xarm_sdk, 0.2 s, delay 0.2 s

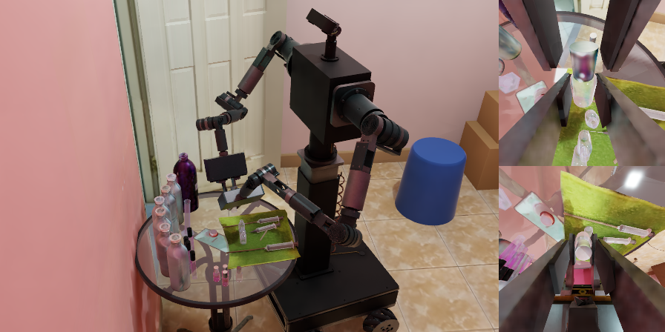R 418 87 129, 0 49 -87, -100 -8 -4, 27. L 416 110 95, 7 -59 -80, -100 -8 -3, 22. Camera 864 1539 1303, -28 -78 -56, -94 34 0
right.set_servo_cartesian([418.3, 87.4, 129.4, -177.1, 29.3, -84.0])
right.set_gripper_position(288)
left.set_servo_cartesian([415.9, 110.1, 95.2, -177.9, -36.4, -86.5])
left.set_gripper_position(235)

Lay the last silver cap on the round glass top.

right.set_servo_cartesian([416.3, 89.9, 124.9, -177.0, 29.3, -83.6])
right.set_gripper_position(89)
left.set_gripper_position(114)
